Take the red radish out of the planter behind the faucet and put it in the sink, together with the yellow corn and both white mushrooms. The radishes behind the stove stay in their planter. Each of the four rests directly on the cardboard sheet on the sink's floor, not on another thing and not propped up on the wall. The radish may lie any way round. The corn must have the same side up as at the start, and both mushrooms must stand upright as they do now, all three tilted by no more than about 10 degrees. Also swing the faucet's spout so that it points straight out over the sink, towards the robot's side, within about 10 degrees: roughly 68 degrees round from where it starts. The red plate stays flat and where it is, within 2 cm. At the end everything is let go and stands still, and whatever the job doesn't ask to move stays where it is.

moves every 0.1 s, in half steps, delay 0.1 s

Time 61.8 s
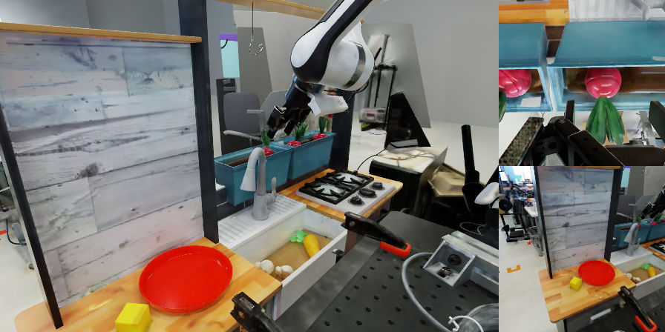C519 R521549454464586535430500429074e589438343

hold
hold
hold
hold
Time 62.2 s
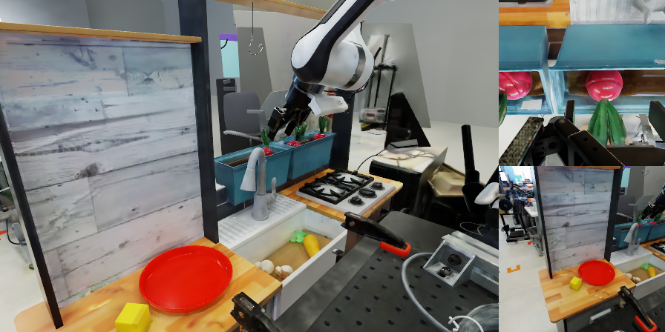C519 R521550454465587535430500429074e589438343

hold
hold
hold
hold
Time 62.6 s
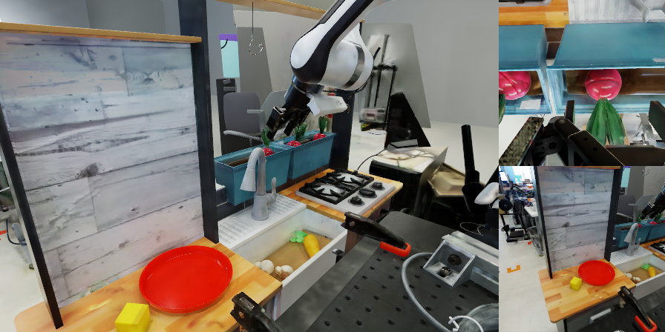C519 R521550454465587535429499429074e588439343

R490526509
R481548519
R477552522
R474558525
R477554528
R481548529
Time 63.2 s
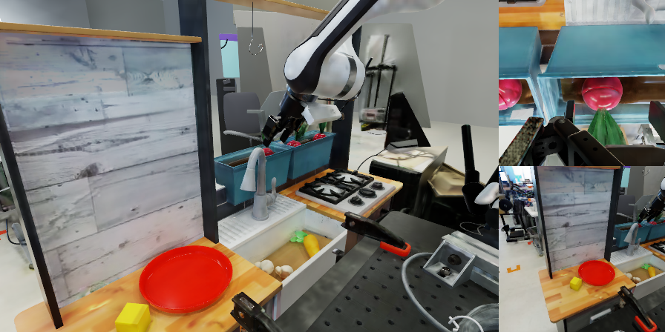C519 R517557455465587534429499429074e586444345

R486540527
R489534524
R491528520
R494524517
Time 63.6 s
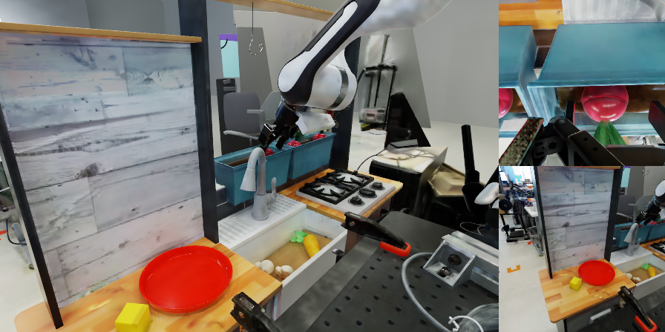C519 R515563458465587534429499429074e583450347

R495520515
R495518513
R498518512
R498516510
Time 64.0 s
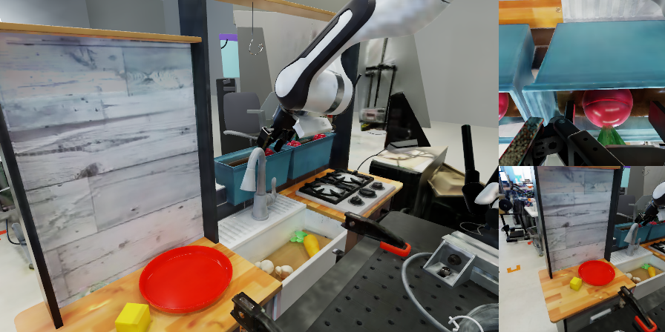C519 R514565459465587535429499430074e581454348

R499516508
R500512506
R502510507
R502508505
